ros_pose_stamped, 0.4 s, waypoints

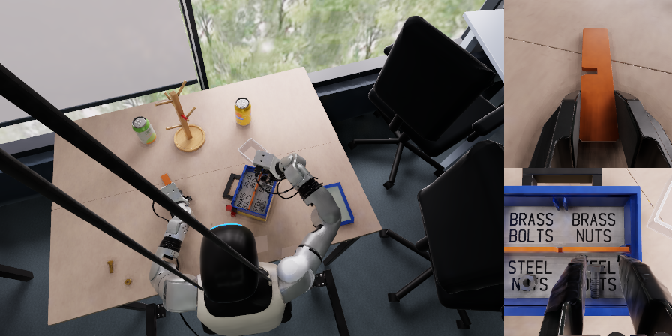R 361 -106 107, 23 52 -82, 91 -41 0, 24. L 384 227 8, 79 38 -48, 43 -90 0, 25. Camera -87 -39 1041, 46 -3 -89, -11 -99 -2
right_pose: {position: {x: 0.3605, y: -0.1060, z: 0.1073}, orientation: {x: -0.801, y: -0.519, z: -0.251, w: 0.164}}
right_gripper: {position: 0.0242}
left_pose: {position: {x: 0.3835, y: 0.2267, z: 0.0081}, orientation: {x: -0.839, y: -0.188, z: -0.498, w: 0.114}}
left_gripper: {position: 0.0248}

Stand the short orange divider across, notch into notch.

right_pose: {position: {x: 0.3492, y: -0.0986, z: 0.1266}, orientation: {x: -0.720, y: -0.602, z: -0.316, w: 0.142}}
right_gripper: {position: 0.0231}
left_pose: {position: {x: 0.3826, y: 0.2285, z: 0.0072}, orientation: {x: -0.840, y: -0.189, z: -0.495, w: 0.120}}
left_gripper: {position: 0.0000}
